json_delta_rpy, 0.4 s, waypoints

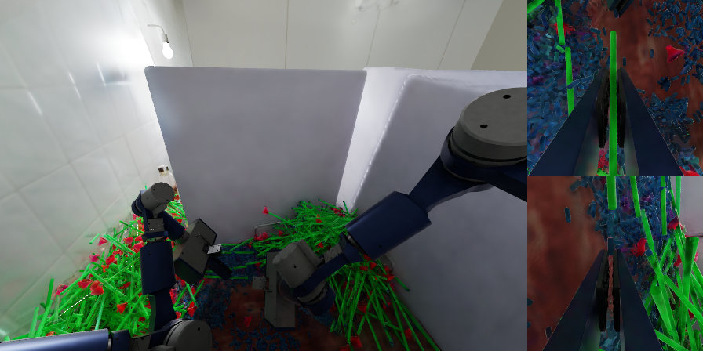R 434 15 52, 55 32 -78, 82 -4 57, 3. L 438 126 73, -5 -59 -81, -100 -4 9, 5. Base. Camera 111 0 596, 87 3 -49, 2 -100 -1

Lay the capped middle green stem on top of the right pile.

{"right": {"position": {"x": 0.1, "y": 0.0, "z": 0.2}, "rotation": {"roll": -0.1, "pitch": 0.0, "yaw": 0.0}, "grip": 0.00}, "left": {"position": {"x": -4.3, "y": -4.1, "z": 0.6}, "rotation": {"roll": 0.5, "pitch": 0.4, "yaw": 0.0}, "grip": 0.00}, "base": {"forward": 0.1, "left": 0.0, "turn_left": 0.0}}
